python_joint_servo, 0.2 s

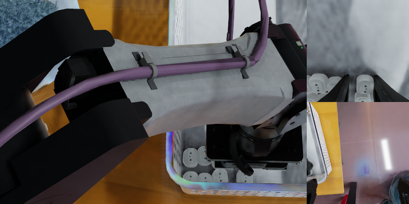R joints -12 75 90 -79 -6 -12, 273 -270 300, 45 1 -89, 2 -100 0, 90. L joints -47 120 80 -51 1 -62, 253 -49 15, -2 0 -100, 26 -97 -1, 26. Camera 25 -6 770, 33 10 -94, 29 -96 0
right.servo_j([-0.218, 1.303, 1.566, -1.384, -0.107, -0.214])
right.gripper.move(0.090)
left.servo_j([-0.828, 2.094, 1.404, -0.893, 0.018, -1.090])
left.gripper.move(0.026)

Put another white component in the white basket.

left.servo_j([-0.822, 2.052, 1.492, -1.043, 0.017, -1.101])
left.gripper.move(0.025)
